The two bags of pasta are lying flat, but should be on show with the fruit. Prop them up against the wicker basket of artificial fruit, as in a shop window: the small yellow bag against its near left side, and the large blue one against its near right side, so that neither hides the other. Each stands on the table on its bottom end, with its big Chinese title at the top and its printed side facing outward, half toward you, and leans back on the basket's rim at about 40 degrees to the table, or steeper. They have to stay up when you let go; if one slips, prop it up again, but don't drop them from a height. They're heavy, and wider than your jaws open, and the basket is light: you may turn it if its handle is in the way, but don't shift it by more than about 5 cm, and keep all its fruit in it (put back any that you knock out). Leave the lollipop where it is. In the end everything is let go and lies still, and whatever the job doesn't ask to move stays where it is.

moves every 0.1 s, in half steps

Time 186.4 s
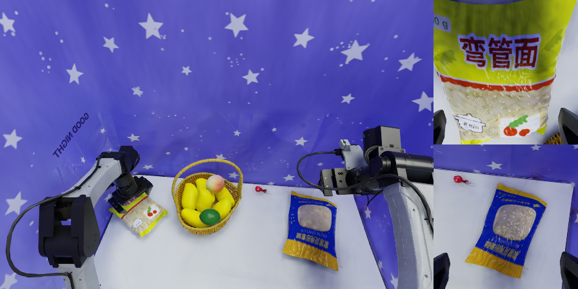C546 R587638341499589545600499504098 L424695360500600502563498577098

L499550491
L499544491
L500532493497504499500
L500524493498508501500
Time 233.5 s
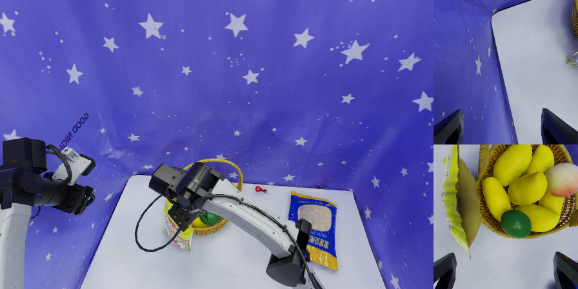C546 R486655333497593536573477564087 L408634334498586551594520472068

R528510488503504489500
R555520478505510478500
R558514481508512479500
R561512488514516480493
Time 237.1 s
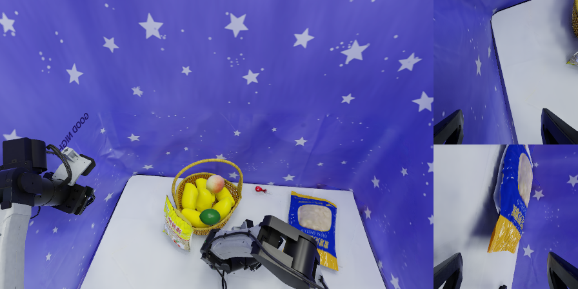C546 R551694320584540536536408516075 L408634334498586551594520472068

R508510505499500494500
R505506504
R501504502
hold
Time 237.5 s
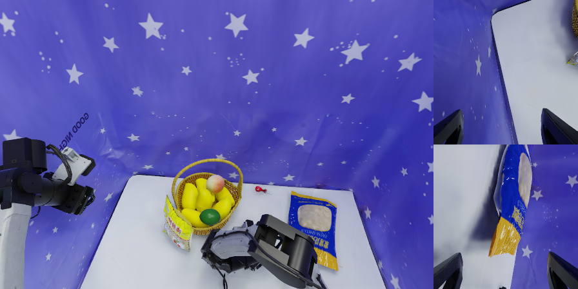C546 R551695320585538536534408516075 L408634334498586551594520472068

hold
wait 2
R515516505
R528532511
R549534519
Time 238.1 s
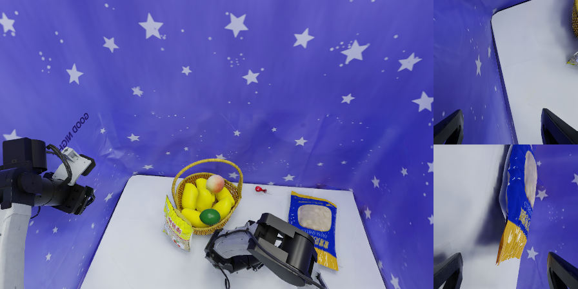C546 R554699321585539535537408514075 L408634334498586551594520472068

R561530523494496494500
R570512530493494493500
R570498534494494494500
R570498534
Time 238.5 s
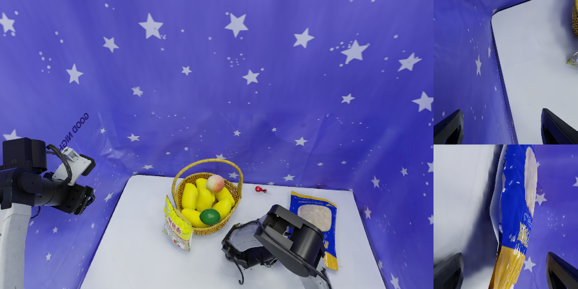C546 R567702326586536537532407515074 L408634334498586551594520472068

R568496531
R548496520493498500500
R542498514490498499500
R536498513491498501500
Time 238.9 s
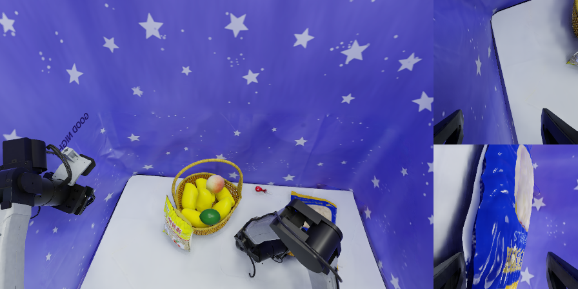C546 R575702330586535537531406515074 L408634334498586551594520472068

R531498509492500502500
R528498507492500502500
R522498505492500502500
R522498505493502504500
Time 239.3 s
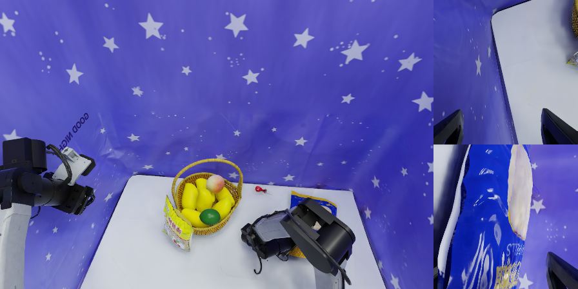C546 R580702333586535538532406516074 L408634334498586551594520472068

R518498503492502502500
R509504499495502503484
R502510496495500503484
R496510498497500502478
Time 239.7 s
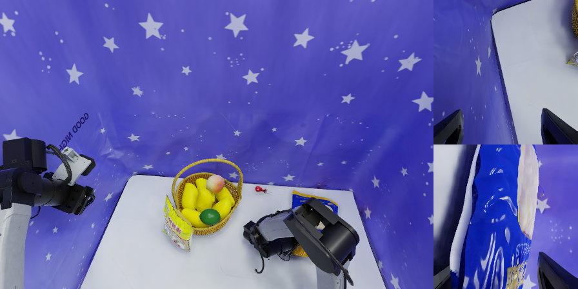C546 R582704333585538536534407517055 L408634334498586551594520472068

R494510499497498499485
R494504501499498498460
R493498504503498501460
R494494506503498501464
